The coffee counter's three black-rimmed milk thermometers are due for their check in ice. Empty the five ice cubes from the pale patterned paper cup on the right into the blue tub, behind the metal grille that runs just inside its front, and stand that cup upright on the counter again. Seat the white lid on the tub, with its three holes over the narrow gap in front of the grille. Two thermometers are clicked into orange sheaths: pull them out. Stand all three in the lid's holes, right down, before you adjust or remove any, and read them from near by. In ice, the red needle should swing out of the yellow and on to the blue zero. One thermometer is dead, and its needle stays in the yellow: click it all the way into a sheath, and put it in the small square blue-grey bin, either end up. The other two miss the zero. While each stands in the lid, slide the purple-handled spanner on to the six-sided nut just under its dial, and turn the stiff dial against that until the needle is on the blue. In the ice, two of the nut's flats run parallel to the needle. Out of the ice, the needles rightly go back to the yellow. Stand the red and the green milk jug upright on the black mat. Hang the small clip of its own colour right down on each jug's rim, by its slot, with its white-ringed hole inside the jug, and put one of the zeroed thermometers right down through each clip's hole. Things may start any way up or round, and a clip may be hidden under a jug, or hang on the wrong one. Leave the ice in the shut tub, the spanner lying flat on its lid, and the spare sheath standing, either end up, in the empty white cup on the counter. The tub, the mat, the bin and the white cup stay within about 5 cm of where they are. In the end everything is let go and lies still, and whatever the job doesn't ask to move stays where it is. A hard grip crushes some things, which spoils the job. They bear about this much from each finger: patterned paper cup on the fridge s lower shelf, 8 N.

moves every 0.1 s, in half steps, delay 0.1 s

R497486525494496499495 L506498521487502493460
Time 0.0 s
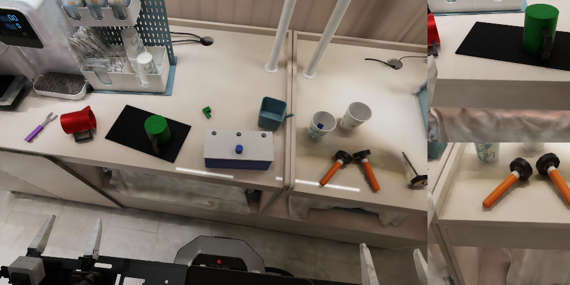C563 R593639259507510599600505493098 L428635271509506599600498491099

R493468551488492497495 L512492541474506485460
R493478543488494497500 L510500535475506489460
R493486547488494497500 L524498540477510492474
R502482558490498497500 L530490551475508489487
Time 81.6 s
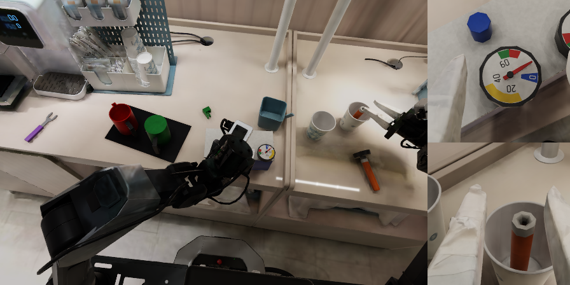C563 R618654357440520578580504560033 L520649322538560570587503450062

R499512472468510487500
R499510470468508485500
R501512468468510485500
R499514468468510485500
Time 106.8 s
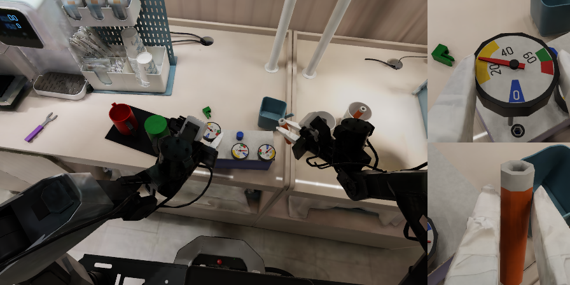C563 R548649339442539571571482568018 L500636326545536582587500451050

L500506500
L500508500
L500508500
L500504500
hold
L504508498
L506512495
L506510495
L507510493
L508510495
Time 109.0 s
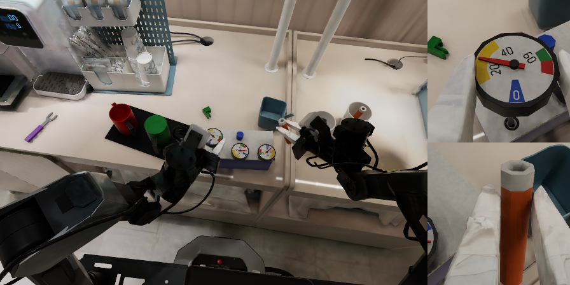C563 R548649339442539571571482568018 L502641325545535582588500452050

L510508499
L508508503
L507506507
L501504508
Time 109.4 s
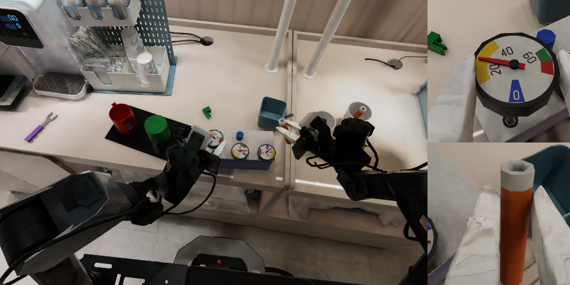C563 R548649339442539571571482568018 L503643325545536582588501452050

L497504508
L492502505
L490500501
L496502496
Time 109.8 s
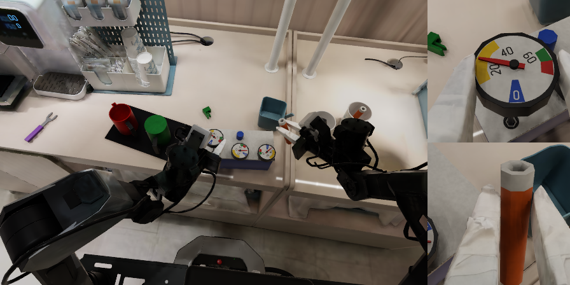C563 R548649339442539571571482568018 L502644326545537581587500451050

L502508496
L504508496
L502510498
L502514498
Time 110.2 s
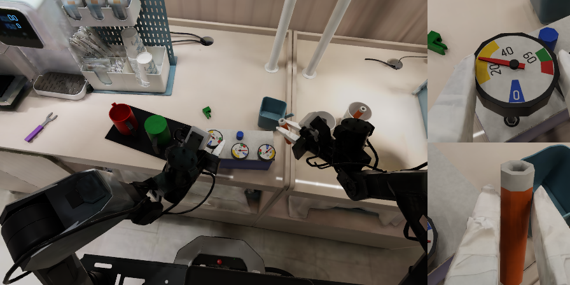C563 R548649339442539571571482568018 L502644325545536582588500452050

L502512498
L502514498
L502514500
L502514500
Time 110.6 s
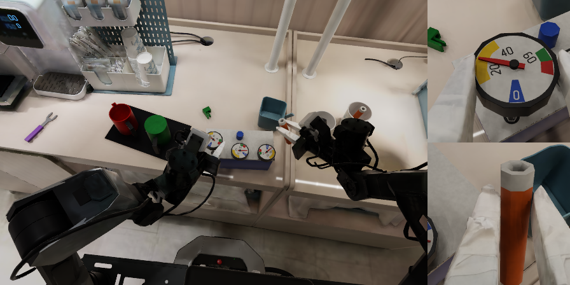C563 R548649339442539571571482568018 L502647325545536582588500452050

L502508498
hold
hold
hold
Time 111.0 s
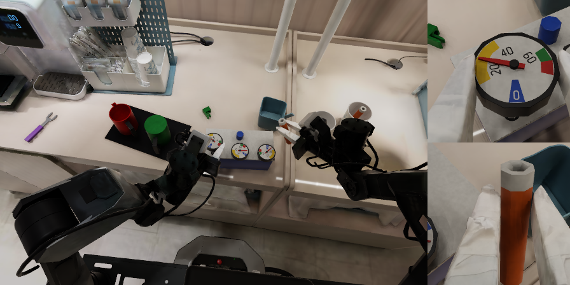C563 R548649339442539571571482568018 L502648325545536582588501452050

L502516500
L502532500
L500548498
L500548498
L498542500
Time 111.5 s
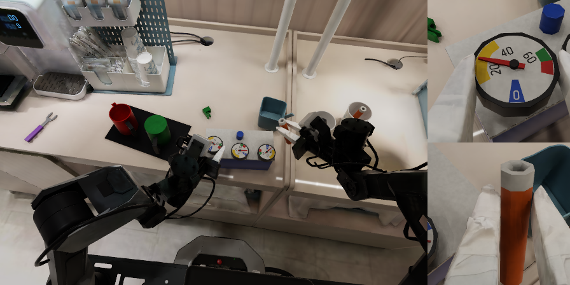C563 R548649339442539571571482568018 L502654325545535582588500452050

L498538500
L500532500
L500526500
L500516500
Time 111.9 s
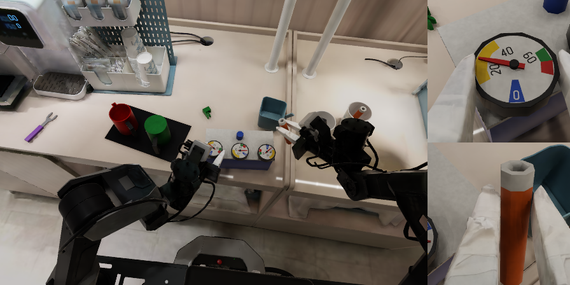C563 R548649339442539571571482568018 L502660325545536582588500452050

L500508500
L500500500500502498514
L500500500500502498513
L498500500498500500511
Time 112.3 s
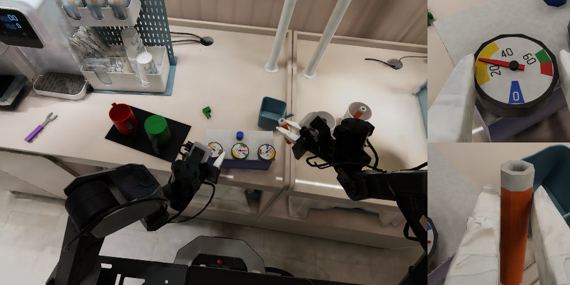C563 R548649339442539571571482568018 L503661325546535582587500451060

L498504500
hold
hold
hold
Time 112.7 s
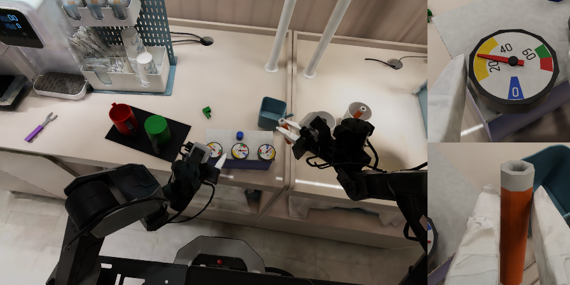C563 R548649339442539571571482568018 L502662325545537581587500451062

L496460482500502500500
L494422464
L530392465505514493524
L567400469505526493524
L550446483504516498513
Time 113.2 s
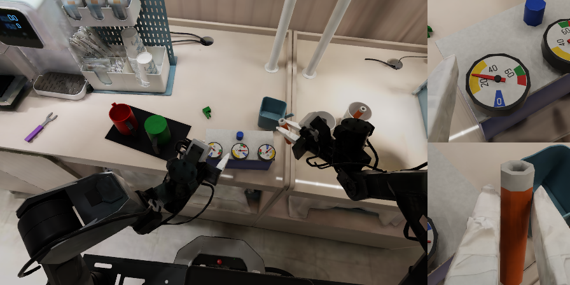C563 R548649339442539571571482568018 L506647319552537577583500444084

L519478492
L504498496
hold
hold
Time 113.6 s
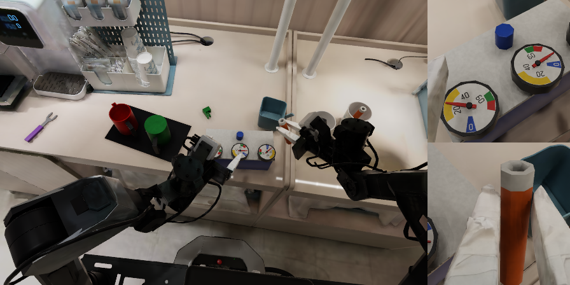C563 R548649339442539571571482568018 L509644319554535577582499443085

L502500496
hold
hold
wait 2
L480522502500494500476
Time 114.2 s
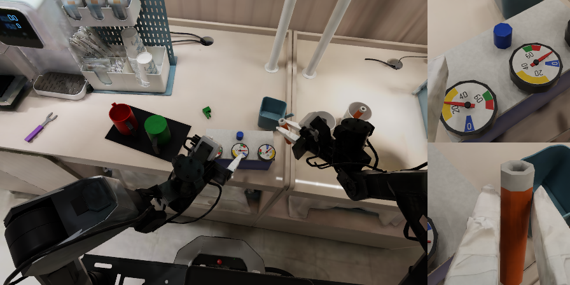C563 R548649339442539571571482568018 L509644318554535577582500443085

L462544504500488500476
L450566505500486500487
L462558506498490502500
L473562513496492502500
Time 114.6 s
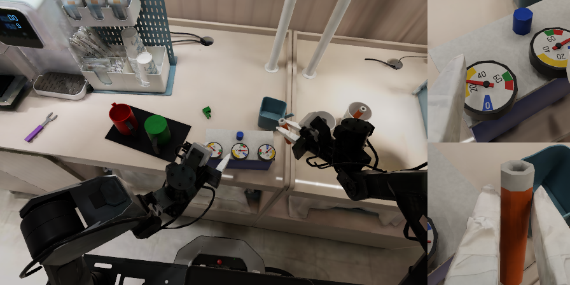C563 R548649339442539571571482568018 L502652318549534580585500448062

L480564520500490500500
L493564529498494502500
L510556533494500505500
L509522525
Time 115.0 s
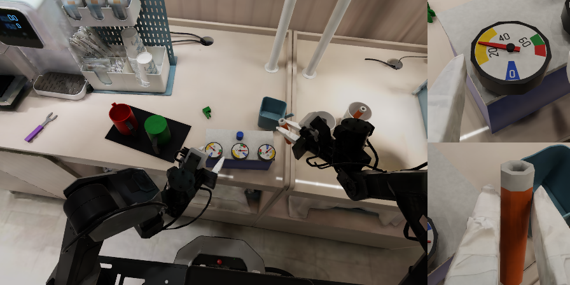C563 R548649339442539571571482568018 L502662323546535582587500451062

L501506512
L498504504500498500460
L498504502500500500460
L498504502500500500460
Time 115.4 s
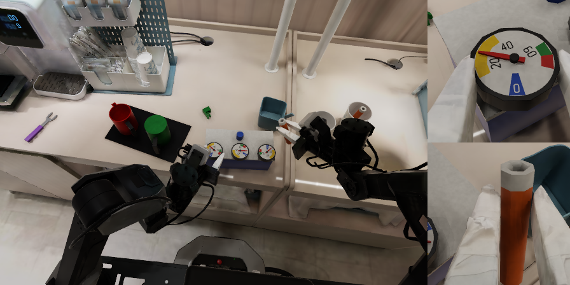C563 R548649339442539571571482568018 L502662324546534582587500451050

L498502502500500500460
L498502502500500500460
L498488502
L500476500
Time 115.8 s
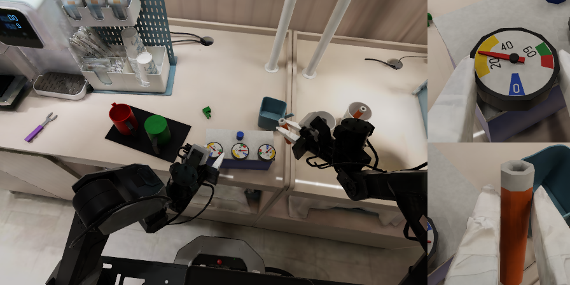C563 R548649339442539571571482568018 L502662325546534582587500451050

L498464500
L502454500
L502444502
L504440502
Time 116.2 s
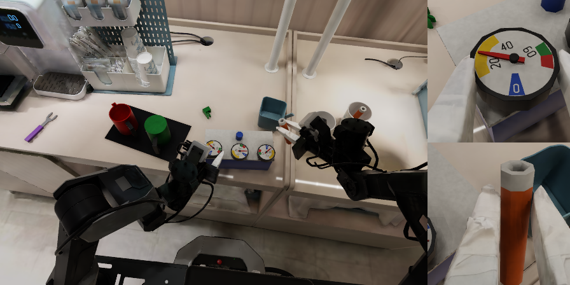C563 R548649339442539571571482568018 L502657324546536581587501451050

L504436502
L502436500
L502436500
L502436500
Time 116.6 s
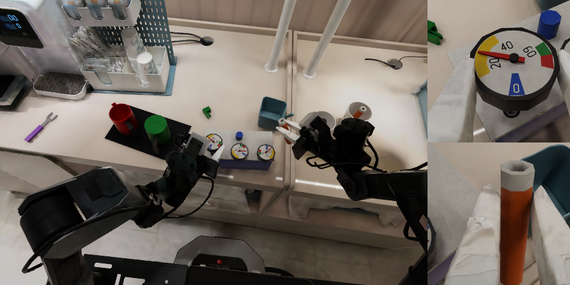C563 R548649339442539571571482568018 L502647325546536581587500451050

L502430502
L502426500
R460470502505494510490 L503404490503500494490
R418440505510486521490 L506382477503502494490
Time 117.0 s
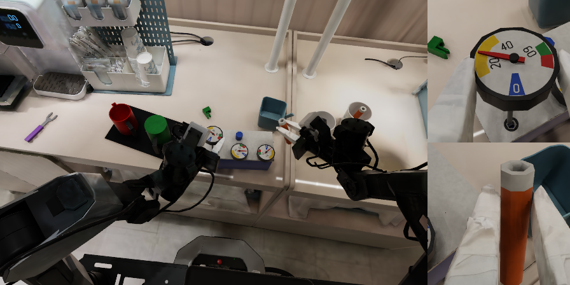C563 R547648339441538571572483568018 L501636324545537581587501451050

R406438502513482523490 L506382483505504491490
R419454497510484519490 L506398497505504489490
R429470496508484517490 L503418506501502492490
R449480495505488512490 L500442504
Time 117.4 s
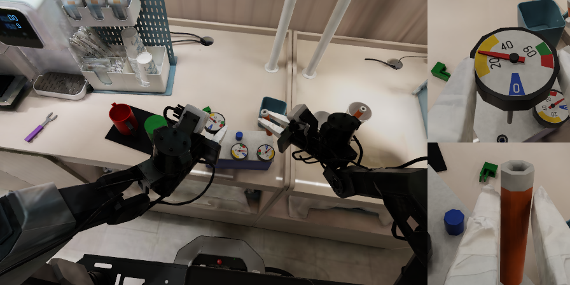C563 R531638339429523566565488575018 L503619323548536580586499449050

R447486492503488512490 L496438519503502494490
R436486485504486518490 L495438531502504496490
R423484480506482519490 L492430541504502496490
R448498485503488512490 L497450526
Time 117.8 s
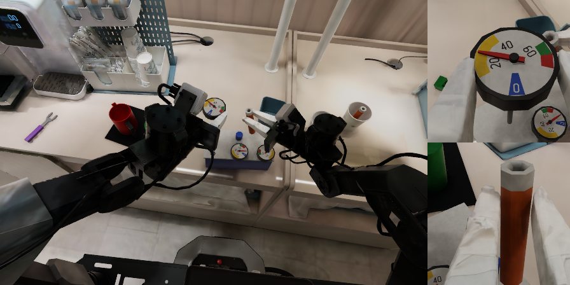C563 R521635337422515561561492579018 L502609327550534579585497447050

R456502485503490510490 L499472524
R453506479503488512490 L502484522
R453506479503488512490 L501484524500500498490
R460512480501488510490 L500482520
